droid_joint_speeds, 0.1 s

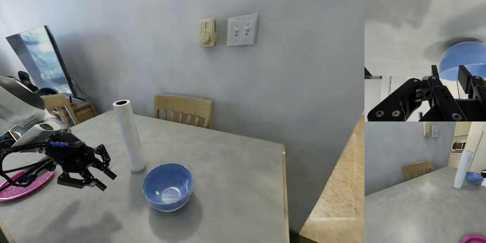R joints 10 9 -7 -148 -76 131 149, 427 -124 114, 14 -74 -66, 99 16 3, 32. Camera 286 -468 429, 76 47 -45, 49 -87 -8

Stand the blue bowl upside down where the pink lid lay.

[-0.06, 0.10, -0.10, 0.04, -0.36, -0.06, 0.15, 0.64]
